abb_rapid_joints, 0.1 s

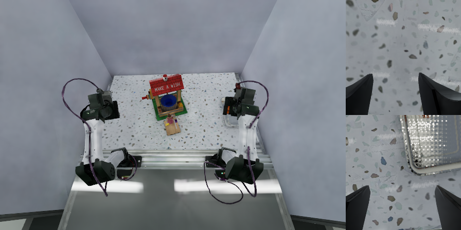R joints -15 57 60 -53 -6 -6, 247 -353 200, 65 -8 -75, -12 -99 -1, 73. L joints 13 55 60 -55 3 5, 236 355 201, 64 10 -76, 14 -99 -1, 49. Camera -208 -47 932, 51 5 -86, 1 -100 -5
T_ROB_R: MoveAbsJ [-14.9,57.3,60.3,-52.8,-5.6,-5.8], vmax, fine, tool0;
T_ROB_R: g_MoveTo 72.7;
T_ROB_L: MoveAbsJ [13.4,55.4,59.6,-54.9,3.0,5.1], vmax, fine, tool0;
T_ROB_L: g_MoveTo 49.5;

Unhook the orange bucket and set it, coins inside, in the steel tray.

T_ROB_R: MoveAbsJ [-14.6,57.5,61.7,-55.0,-4.5,-5.8], vmax, fine, tool0;
T_ROB_R: g_MoveTo 73.3;
T_ROB_L: g_MoveTo 49.6;
